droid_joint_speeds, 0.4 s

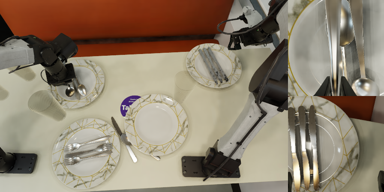R joints -23 122 115 -67 -12 -36, 452 -519 143, 32 9 -94, 25 -97 -1, 98. L joints -32 110 79 -56 -9 -53, 322 198 53, 12 10 -99, 37 -93 -5, 13. Camera -47 -145 688, 44 2 -90, 2 -100 -2

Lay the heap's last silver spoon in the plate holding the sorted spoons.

[0.00, 0.00, 0.00, 0.00, 0.00, 0.00, 0.00, 0.01, 0.01, -0.11, 0.14, 0.01, 0.01, 1.00]
